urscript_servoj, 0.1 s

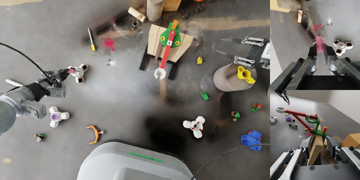R joints 6 28 -60 78 54 26 -53, 527 -146 440, 19 92 -35, 95 -8 30, 36. L joints -41 31 100 -126 18 3 32, 335 397 344, 61 -15 -78, -78 4 -62, 15. Camera 289 69 967, 5 7 -100, 23 -97 -5
servoj([0.1016, 0.4941, -1.0472, 1.3641, 0.9488, 0.4459, -0.9188]) # right
rq_move(164) # right
servoj([-0.7107, 0.5404, 1.7494, -2.1989, 0.3074, 0.0469, 0.5580]) # left
rq_move(218) # left

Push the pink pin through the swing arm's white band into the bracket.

rq_move(162) # right
servoj([-0.7137, 0.4883, 1.7145, -2.2924, 0.4038, 0.0831, 0.5670]) # left
rq_move(255) # left
